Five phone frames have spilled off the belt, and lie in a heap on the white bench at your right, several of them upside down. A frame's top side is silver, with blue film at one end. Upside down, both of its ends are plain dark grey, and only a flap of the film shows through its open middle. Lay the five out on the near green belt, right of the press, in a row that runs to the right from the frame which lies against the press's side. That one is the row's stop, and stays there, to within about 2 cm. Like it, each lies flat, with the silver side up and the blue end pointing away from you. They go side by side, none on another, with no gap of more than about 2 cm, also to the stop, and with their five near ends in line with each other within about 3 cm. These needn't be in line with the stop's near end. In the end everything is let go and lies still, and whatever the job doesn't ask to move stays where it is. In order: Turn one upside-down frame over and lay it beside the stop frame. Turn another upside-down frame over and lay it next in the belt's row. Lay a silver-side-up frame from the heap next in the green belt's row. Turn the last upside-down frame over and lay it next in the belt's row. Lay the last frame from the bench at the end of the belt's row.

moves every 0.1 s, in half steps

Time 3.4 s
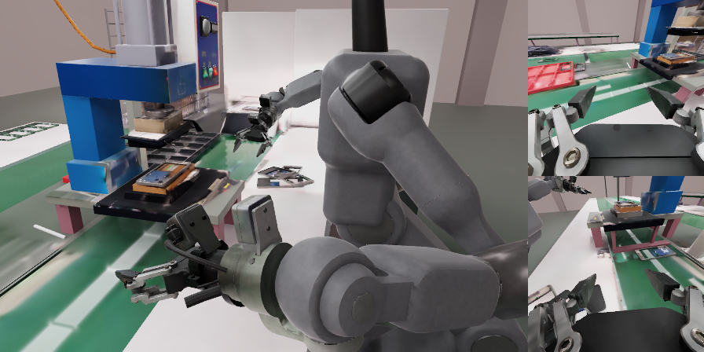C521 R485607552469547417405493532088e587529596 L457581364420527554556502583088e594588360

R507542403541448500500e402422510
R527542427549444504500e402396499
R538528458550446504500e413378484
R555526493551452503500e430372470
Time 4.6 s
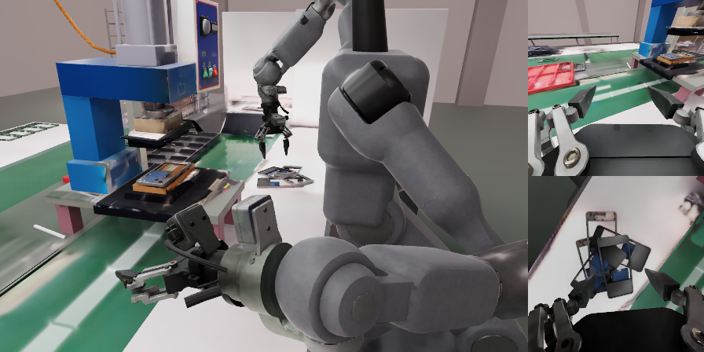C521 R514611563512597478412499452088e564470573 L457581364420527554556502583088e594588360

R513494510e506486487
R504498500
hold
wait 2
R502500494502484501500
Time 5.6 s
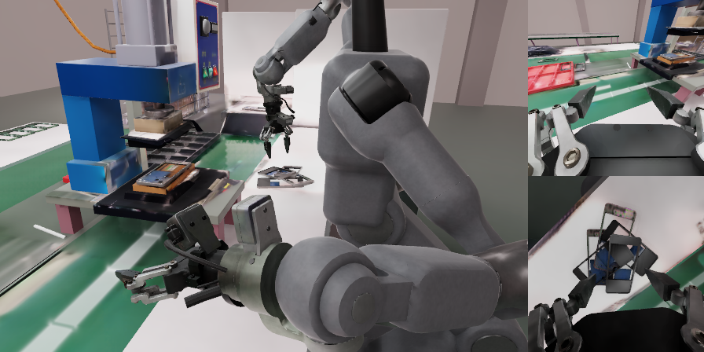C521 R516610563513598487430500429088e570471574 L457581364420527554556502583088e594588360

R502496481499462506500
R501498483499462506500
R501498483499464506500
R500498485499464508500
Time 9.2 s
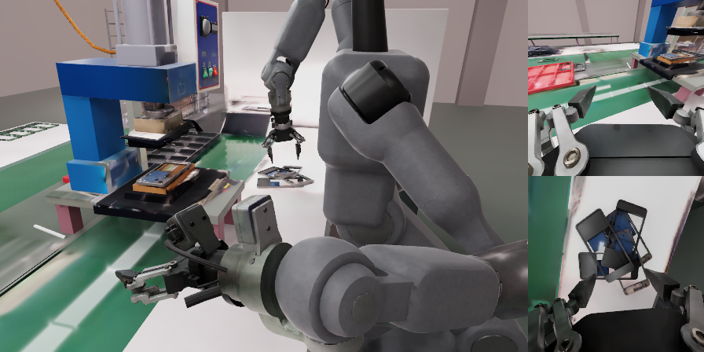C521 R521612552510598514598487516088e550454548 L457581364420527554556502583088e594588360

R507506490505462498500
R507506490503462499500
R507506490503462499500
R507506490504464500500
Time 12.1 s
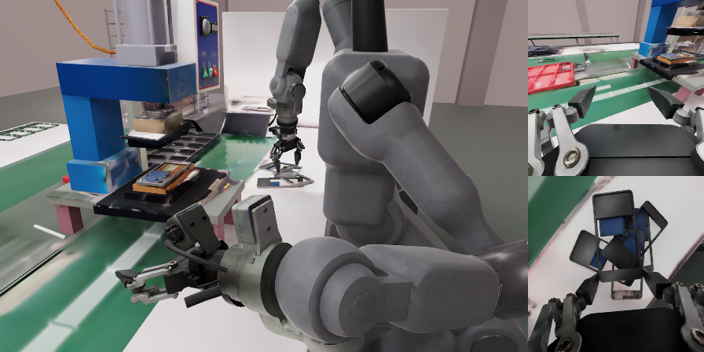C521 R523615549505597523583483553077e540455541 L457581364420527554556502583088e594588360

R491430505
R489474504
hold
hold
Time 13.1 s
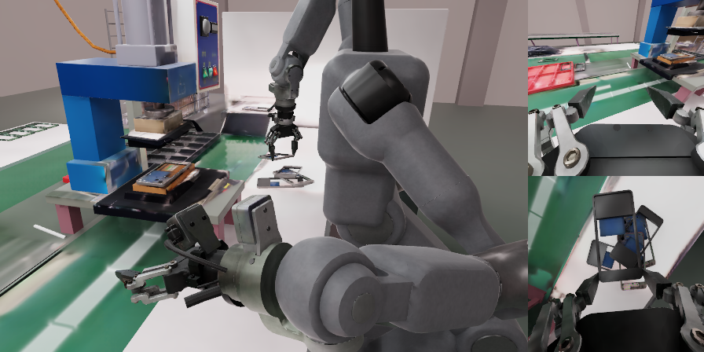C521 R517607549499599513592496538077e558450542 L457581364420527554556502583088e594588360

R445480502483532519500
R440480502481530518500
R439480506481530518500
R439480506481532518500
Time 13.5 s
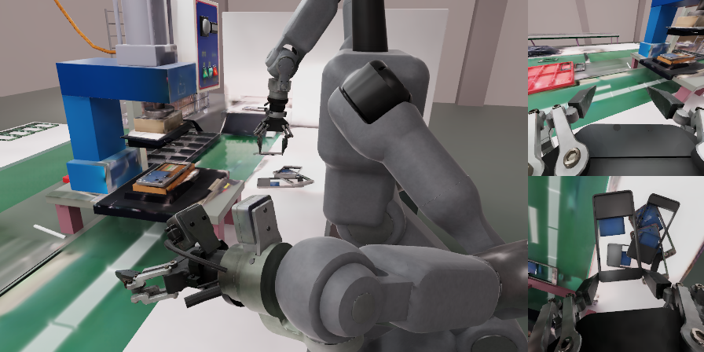C521 R506603549488599501598511516077e565452548 L457581364420527554556502583088e594588360

R439480504481532518500
R439478504483530519500
R439480504483530519500
R439480504481532518500
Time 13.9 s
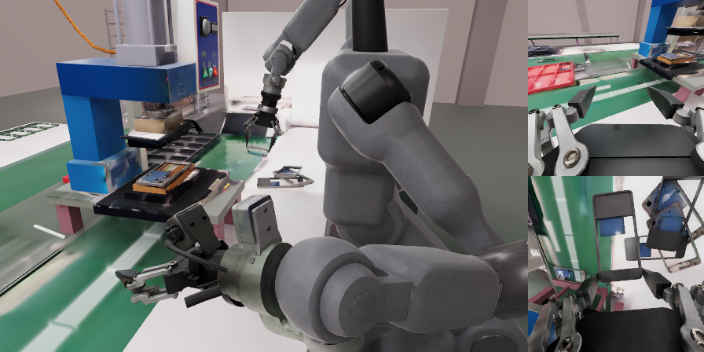C521 R495599549475597492597524491077e570455553 L457581364420527554556502583088e594588360

R441482505481532518500
R441482505483530519500
R444484504482530516500
R444484504482530516500
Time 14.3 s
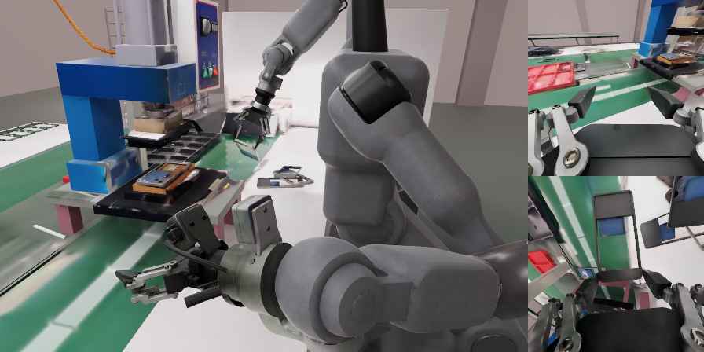C521 R483596549462591487588532466077e573458560 L457581364420527554556502583088e594588360

R441484505482532516500
R444484504482532516500
R442484503481530518500
R443486501481528518500e499524528
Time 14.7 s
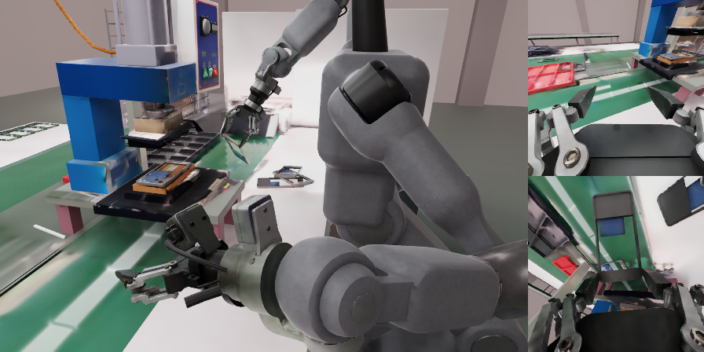C521 R472592550447584485573536442077e575463566 L457581364420527554556502583088e594588360

R443488501482530516500e494524528
R445490500483530514500
R446490498482530516500
R445490500482528516500
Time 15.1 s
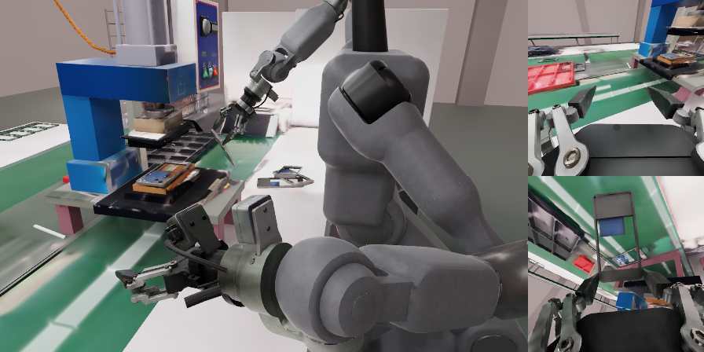C521 R460590550435575489554535423077e573469572 L457581364420527554556502583088e594588360

R449492497480528515500
R446492498480530515500
R444494498480530515500
R445496496482528516500
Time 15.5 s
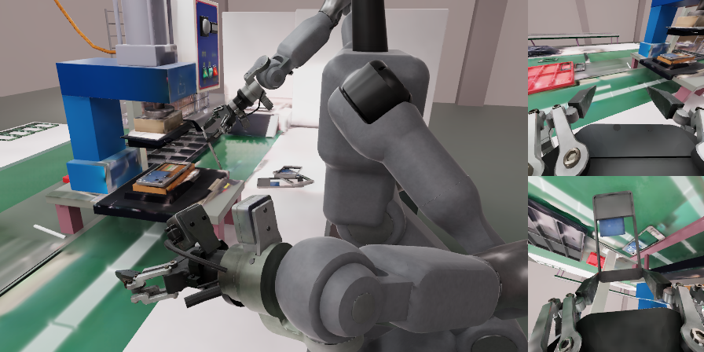C521 R449588551425566495531529409077e570478580 L457581364420527554556502583088e594588360

R447498497482528516500
R450500496480530515500
R454500495480530515500
R459502495480528515500
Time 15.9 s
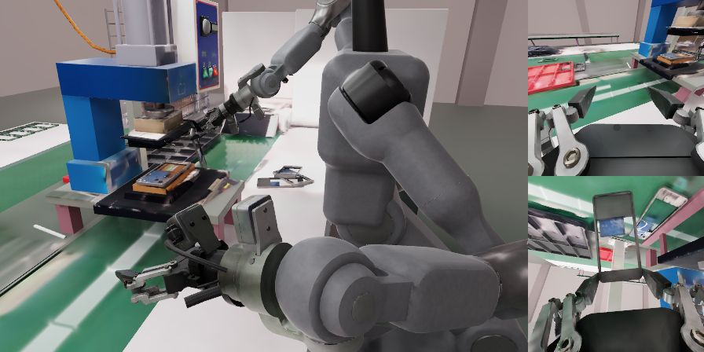C521 R439586551417556505507518402077e561487585 L457581364420527554556502583088e594588360

R462504497480528515500
R466504498480530515500
R470506498482530516500
R472506494483528514500
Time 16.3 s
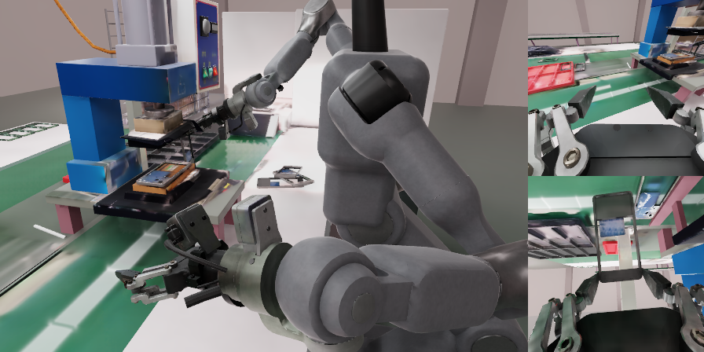C521 R432586552413546517483504402077e550493586 L457581364420527554556502583088e594588360

R473516497492514523500
R468518499504502532500
R483544508508502527500
R488550508508500527500e452602516
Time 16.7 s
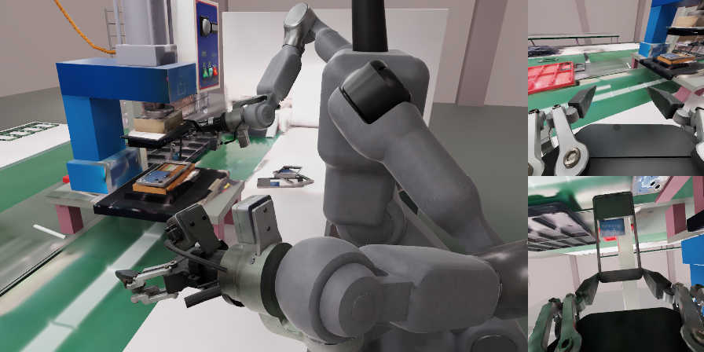C521 R426587551405524520480501402077e536501585 L457581364420527554556502583088e594588360

R494554504505500518500e488612532
R502554516499506508500
R507532505497502501500
R514520504498502495500e531534520
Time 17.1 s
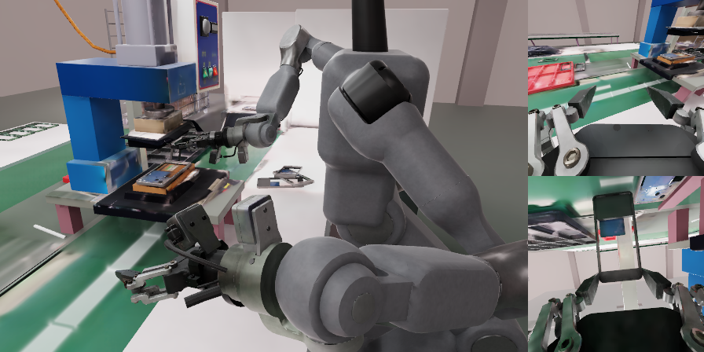C521 R426595551404518520479501402077e535516589 L457581364420527554556502583088e594588360

R527512499498502488500e555528528
R544516495495502482500
R559524490492502477500
R566526489494500473500
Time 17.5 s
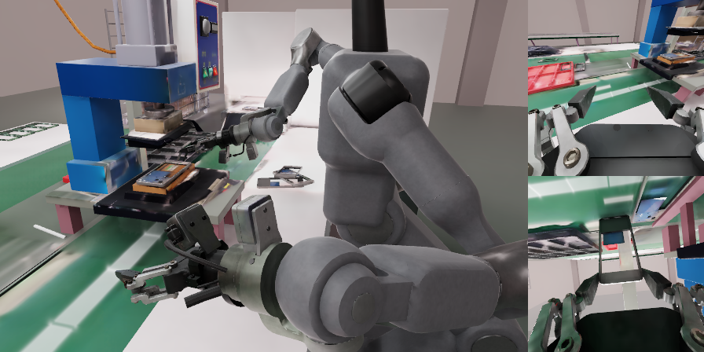C521 R435599550408533520479501402077e545518593 L457581364420527554556502583088e594588360

R550518491495500481500e558510516
R544522493495500481500e551514513
R552538492493500475500
R538528493494502480500
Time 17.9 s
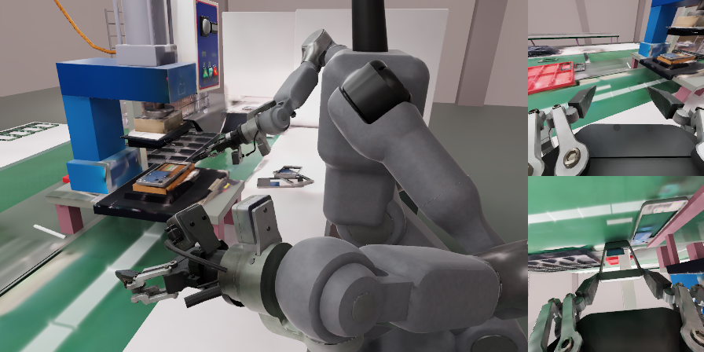C521 R445606548414548519479501402077e554519595 L457581364420527554556502583088e594588360

R534532493494502480500
R538546493494500473500
R528536495495500481500
R521538496497500481500
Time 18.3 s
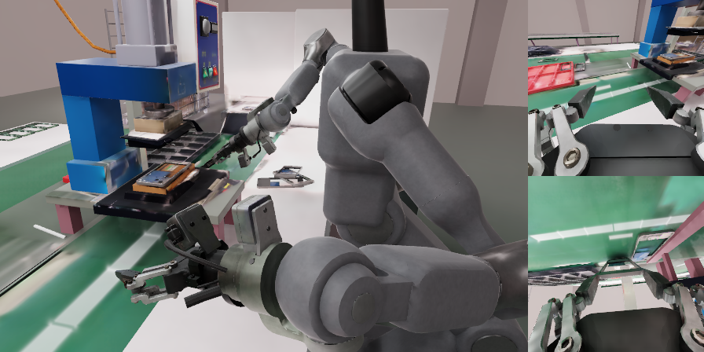C521 R452614546424562517479500402077e555518596 L457581364420527554556502583088e594588360

R528558497494500473500
R515540500496500483500
R507538503498500484500e475490493
R512554498495500476500
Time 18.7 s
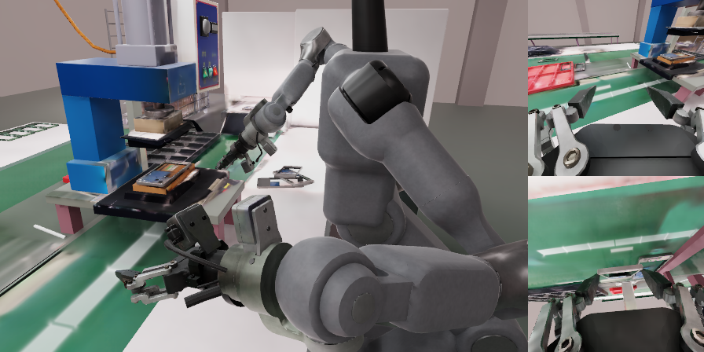C521 R456625545435574514479499402077e552517595 L457581364420527554556502583088e594588360

R506552502497500477500
R500546504499500482500
R497524503500500491514
R497508503499500497505
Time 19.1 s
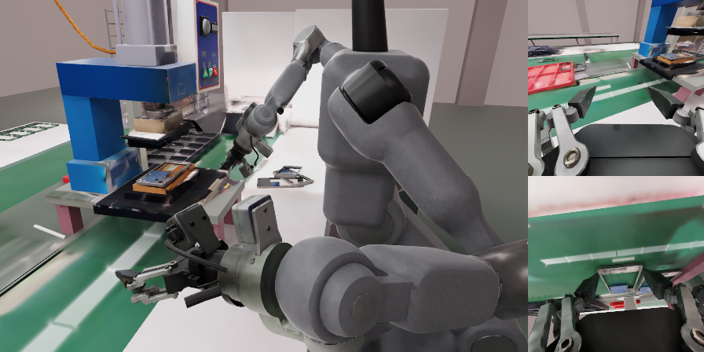C521 R457632545443581513479500402081e546516593 L457581364420527554556502583088e594588360

hold
hold
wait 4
R502486501
R500470500
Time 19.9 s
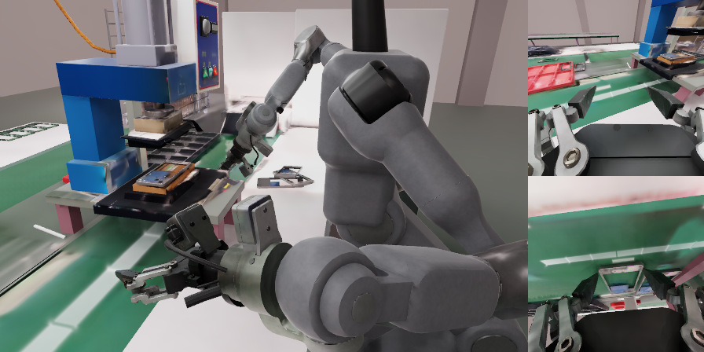C521 R457630545443581512479500402082e548516594 L457581364420527554556502583088e594588360

R508446497502500501505
R520432494501500503505
R548426484
R572426479
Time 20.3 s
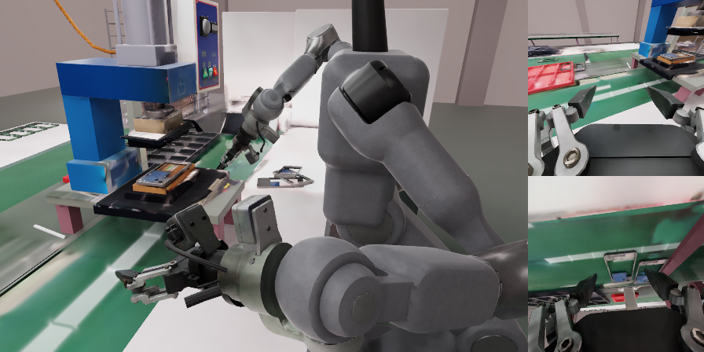C521 R464618545443581514478501402087e559515595 L457581364420527554556502583088e594588360

R550456480e564504508
R514482488e517494501
hold
hold
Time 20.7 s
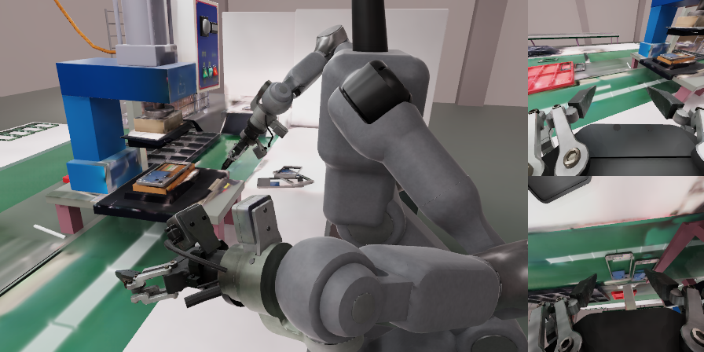C521 R468614543443581513478500402087e566515596 L457581364420527554556502583088e594588360

hold
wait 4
R522500514501510487500
R544498530500522476500
R543488541501522478500
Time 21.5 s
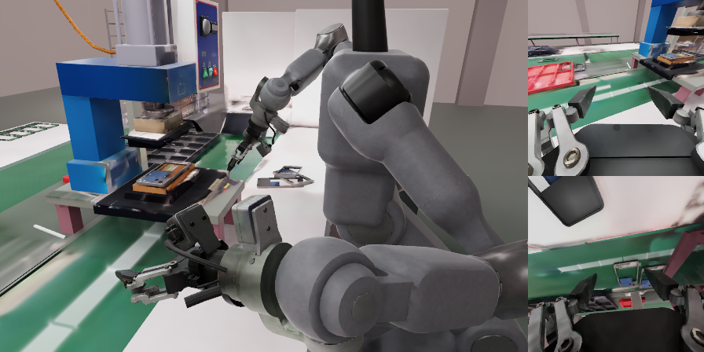C521 R476615546454587517469503405087e566515596 L457581364420527554556502583088e594588360

R546488546501522483500
R542492540499520487500
R544494539499518487500
R553496545498520484500
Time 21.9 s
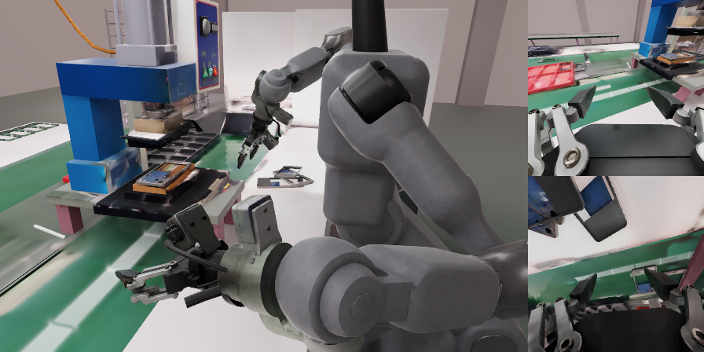C521 R486614554468592523457507410087e573517597 L457581364420527554556502583088e594588360

R548498540497520486500
R545498541496522485500e535518500
R553500545495526481500e535520500
R536496537497520488500
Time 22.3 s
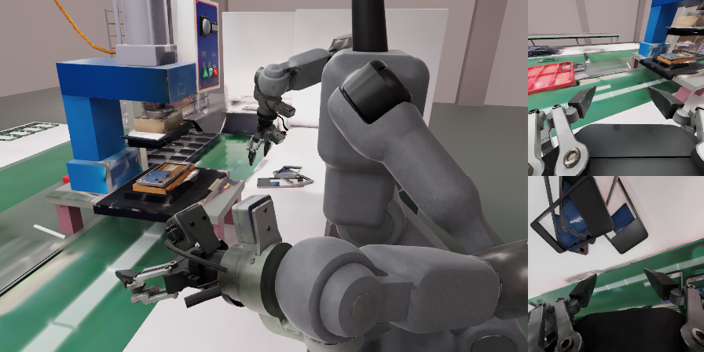C521 R497614562484596524445511417087e580522597 L457581364420527554556502583088e594588360

R536500533495520487500
R549502539493528482500e525520498
R546502544491532481500
R543502541488532482500
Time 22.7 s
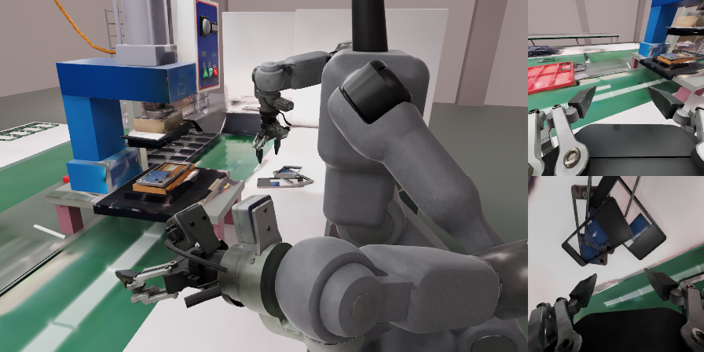C521 R507615568501598519432515428087e585525596 L457581364420527554556502583088e594588360

R539504536488532482500
R540502539488536482500
R532500542489536484500e502448494
R530502532487534486500e497444492
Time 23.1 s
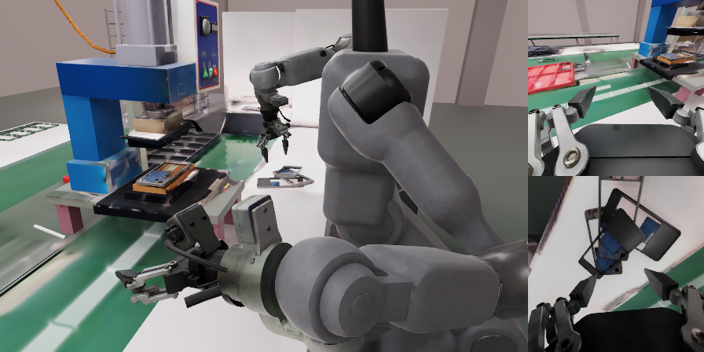C521 R515616572517598505419517444087e586519595 L457581364420527554556502583088e594588360

R527502533487534486500
R526504531484532487500
R523506527483532488500e491444490
R521504527482534490500e486434487
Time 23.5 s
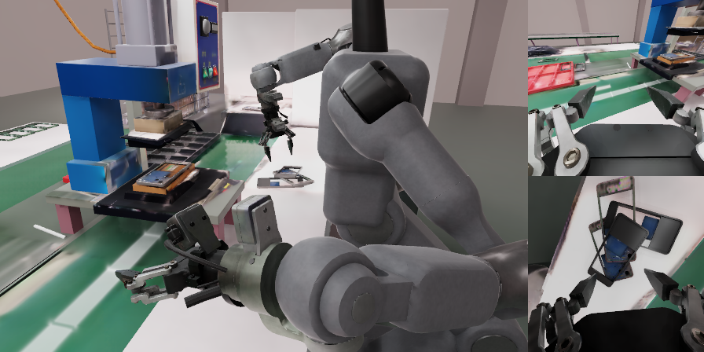C521 R520616575524596487409517462087e585510594 L457581364420527554556502583088e594588360

R524504530484532491500
R522508525482532492500
R518506519480532496500e488458488
R517506521479534498500e482450486
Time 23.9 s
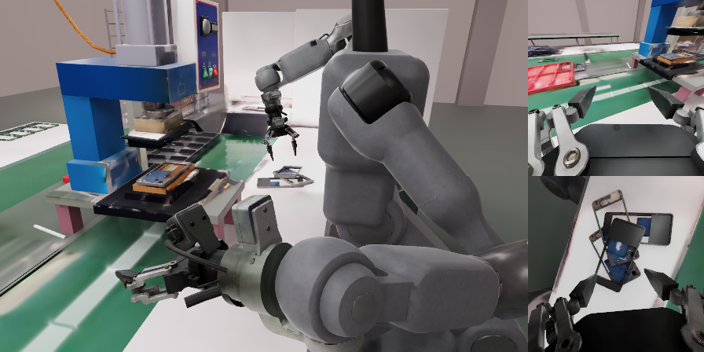C521 R523617577522591466403516481087e584503592 L457581364420527554556502583088e594588360

R526506526482532497500
R523510523481532498500
R520508520480532502500
R517508521479532504500e503494497
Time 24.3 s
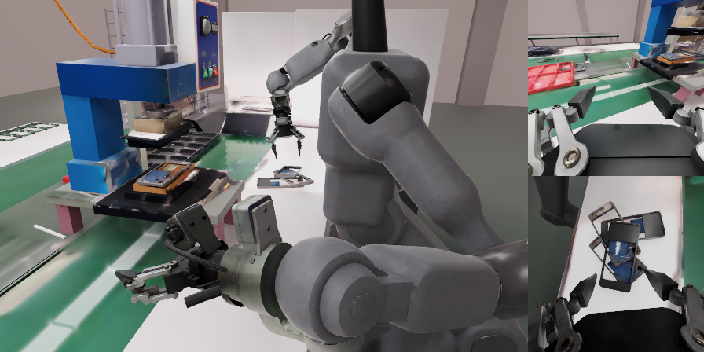C521 R526618579511584448401513501087e585500591 L457581364420527554556502583088e594588360

R518508519482528505500e505496498
R518508519487524505500
R516506513487520505500
R513504514489518506500
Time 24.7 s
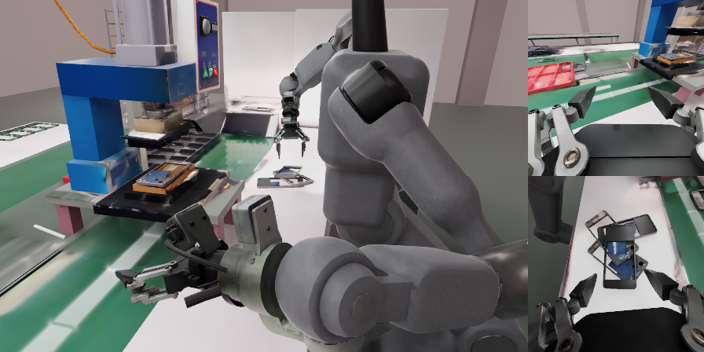C521 R528618582498578437402510516087e586500590 L457581364420527554556502583088e594588360

R512506514489520506500
R512506512489520506500e521516502
R511506509492512503500e523520501
R506504502
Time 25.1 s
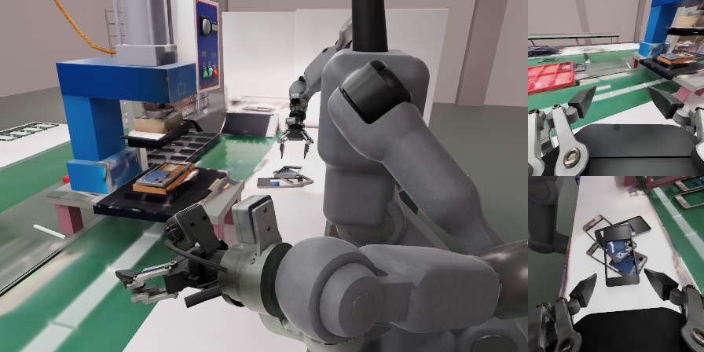C521 R530619583488574433404508526087e589501591 L457581364420527554556502583088e594588360

hold
hold
hold
R501520503513498499500
R502538505527498494500
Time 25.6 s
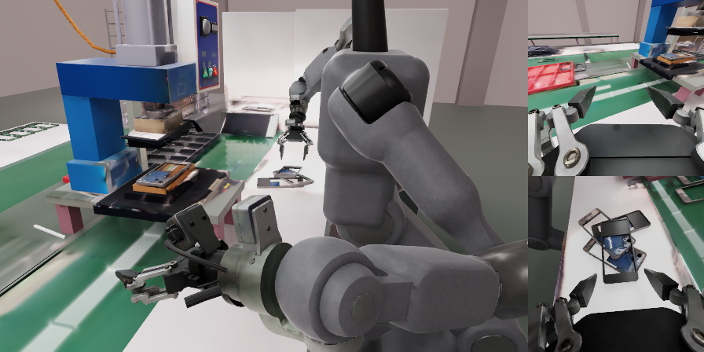C521 R530622585489578439404507526087e589501590 L457581364420527554556502583088e594588360

R504532495516498494500
R501528492e513526506
R501530498e515536511
R496528498
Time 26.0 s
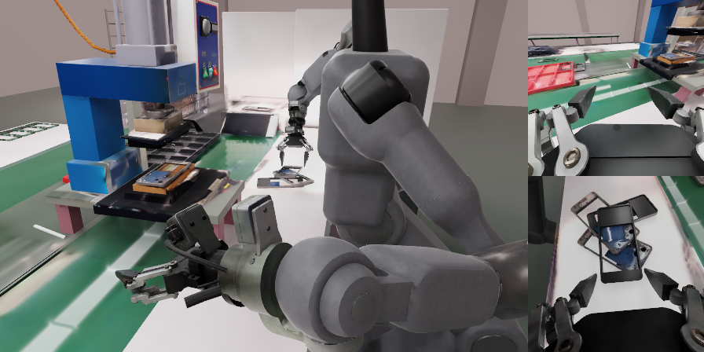C521 R530628584491581442404508526087e590503591 L457581364420527554556502583088e594588360

R497516501
R500506500
R499502502500500500493
R501502503500500500493
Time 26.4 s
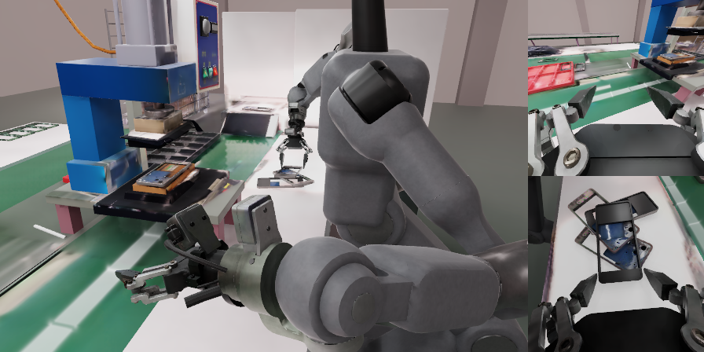C521 R530630584491581442404507526084e590505591 L457581364420527554556502583088e594588360

R502502501500500500486
R500500500500500500486
R500500500500500500487
R500500500500500500489
